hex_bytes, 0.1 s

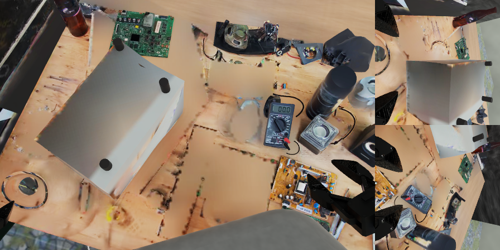R 288 774 193, -37 61 70, 88 -1 47, 60. L -408 803 163, 48 58 66, 81 1 -59, 92. Camera 975, 0 93 36, 100 0 0

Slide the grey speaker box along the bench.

8227B284F8017D97FE75480B8068337C2803828000
